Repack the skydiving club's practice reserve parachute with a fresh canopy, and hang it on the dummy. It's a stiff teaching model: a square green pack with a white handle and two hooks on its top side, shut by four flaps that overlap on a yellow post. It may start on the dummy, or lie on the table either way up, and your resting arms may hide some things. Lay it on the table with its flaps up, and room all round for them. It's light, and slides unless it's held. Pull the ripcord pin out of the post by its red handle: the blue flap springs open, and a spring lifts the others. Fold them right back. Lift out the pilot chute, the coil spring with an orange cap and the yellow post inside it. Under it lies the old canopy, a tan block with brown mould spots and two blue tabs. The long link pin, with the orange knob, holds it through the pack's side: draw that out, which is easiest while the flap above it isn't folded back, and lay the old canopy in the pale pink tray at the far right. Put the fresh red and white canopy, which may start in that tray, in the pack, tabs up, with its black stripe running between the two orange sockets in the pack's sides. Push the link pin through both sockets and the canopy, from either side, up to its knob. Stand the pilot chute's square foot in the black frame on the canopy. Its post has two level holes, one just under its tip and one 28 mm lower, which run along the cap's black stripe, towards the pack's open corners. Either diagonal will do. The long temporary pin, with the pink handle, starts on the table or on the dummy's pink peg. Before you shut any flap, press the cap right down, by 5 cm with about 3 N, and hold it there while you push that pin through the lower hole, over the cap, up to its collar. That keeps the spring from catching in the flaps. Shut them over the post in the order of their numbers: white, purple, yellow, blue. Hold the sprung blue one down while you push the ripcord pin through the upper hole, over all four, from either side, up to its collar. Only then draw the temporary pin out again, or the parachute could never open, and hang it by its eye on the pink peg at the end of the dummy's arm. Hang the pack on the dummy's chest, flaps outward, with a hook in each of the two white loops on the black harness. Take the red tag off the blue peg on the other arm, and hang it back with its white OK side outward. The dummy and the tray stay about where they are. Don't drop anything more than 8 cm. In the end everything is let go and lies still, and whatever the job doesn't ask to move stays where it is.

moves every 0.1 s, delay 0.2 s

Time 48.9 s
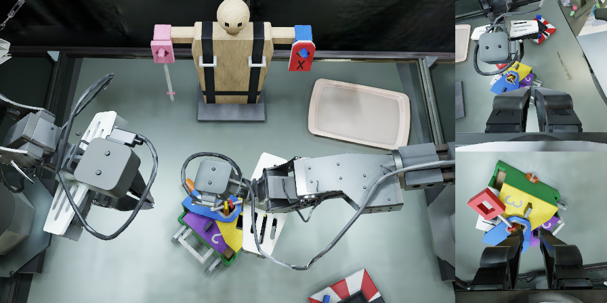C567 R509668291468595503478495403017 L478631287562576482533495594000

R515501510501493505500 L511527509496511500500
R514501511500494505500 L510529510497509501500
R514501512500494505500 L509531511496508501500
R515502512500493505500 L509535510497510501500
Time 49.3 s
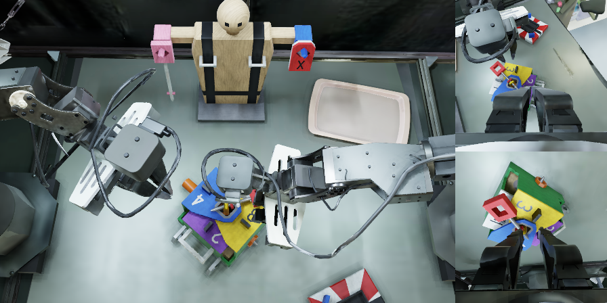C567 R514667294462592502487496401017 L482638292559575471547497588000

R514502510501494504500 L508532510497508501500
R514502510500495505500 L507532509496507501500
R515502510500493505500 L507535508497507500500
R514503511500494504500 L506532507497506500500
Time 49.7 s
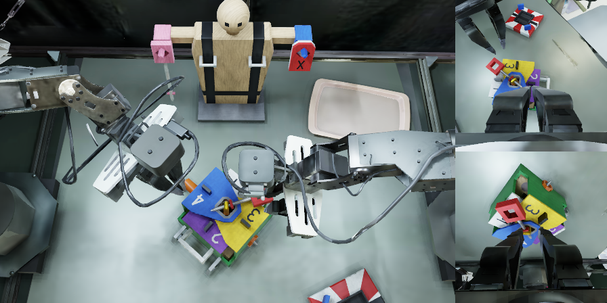C567 R518665296456590499497498400017 L485649296554576463558499581000

R512505511500495504500 L505530506497505500500
R511507509500495504500 L504528505497504500500
R510509508500496504500 L504526505497503500500
R508508507500498502500 L503519502
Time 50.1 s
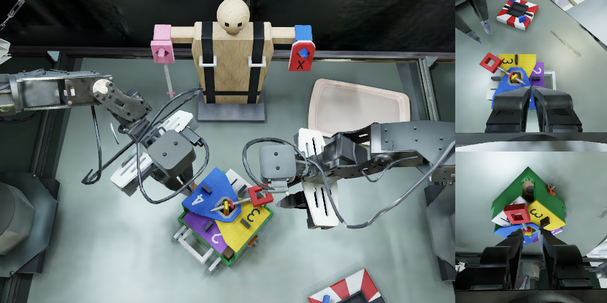C567 R522665299450587496508500400017 L487660299549576457566500575000

R503511505 L501516500
R499514504 L500514499
R497515503 L500512499
R498517503 L500510499
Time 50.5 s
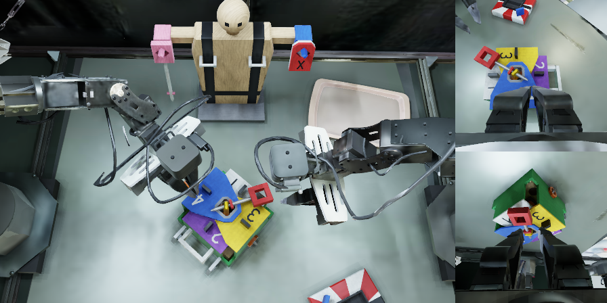C567 R524665300447585495512501401017 L488667300547576455568500573000

R498517502499501499500 L499510499
R499517502 L499509499
R499518502 L499509499
R500516502 L499508498
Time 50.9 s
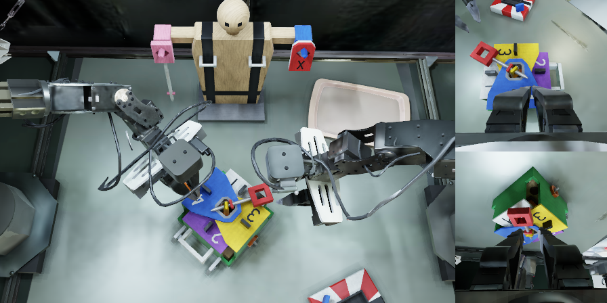C567 R522667300446584495511501401017 L489671300547576455568501573000

R501514502 L498505499
R502512502 L498502499
R502511502
R502511502 L499500498
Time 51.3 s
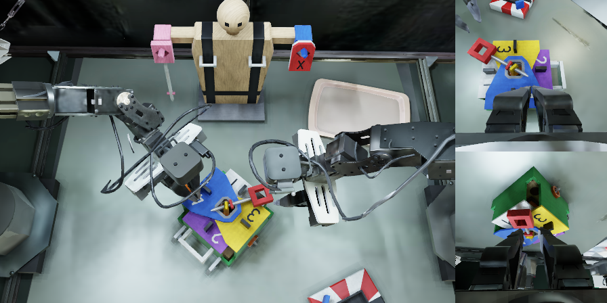C567 R521669300445584495511501401017 L489673300548576455568500573000

R502511502
R503511501
R502511502
R503511502 L499500498
R502510502
R503511502
R503511502
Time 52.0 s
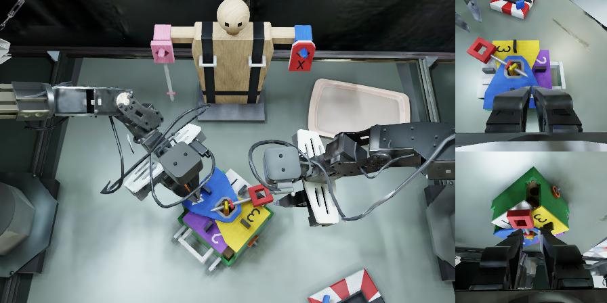C567 R521669300446584495511501401017 L489673300548575455567501574000

R502511502
R502511502
R503511502
R502511502
R502511502
R503511502
R503511502
R502510502
R502510502
R502510501
R502510502
R502510502
R502510502
R502510502
R502510502499500498540 L500505500
R502510502499500498540 L499510500
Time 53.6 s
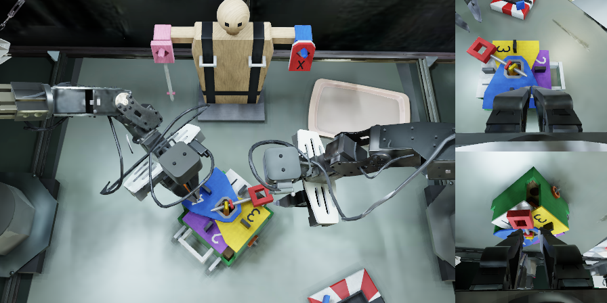C567 R521669300446584495511501401017 L488673300548575455567501574000

R502508502499501498533 L500514500
R502507503499501498513 L499516500
R503507503 L499513499
R502507502 L499512499
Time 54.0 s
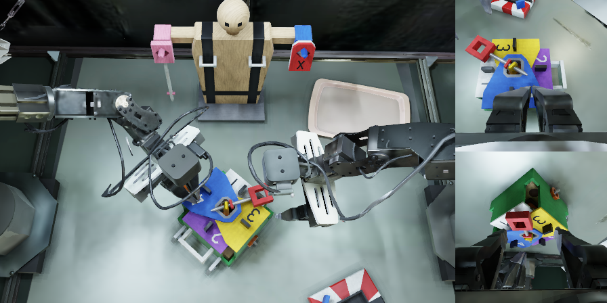C567 R521670300446584494512501401061 L489675300549574455567500574000

R502507503 L500512499
R502507502 L500510499
R502507502 L499509499
R502506503 L499510499
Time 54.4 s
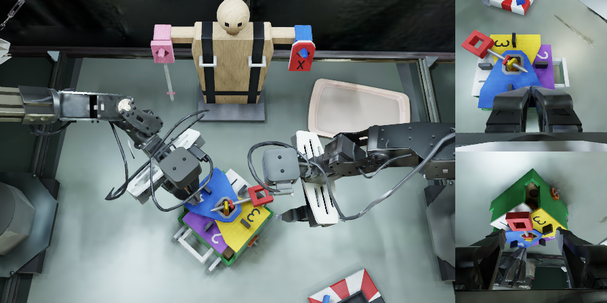C567 R522670300446584494512501401063 L489678300550574455567500574000

R502507502 L499511499
R502507502 L499512499
R502506502 L498512499
R502507503 L497511499
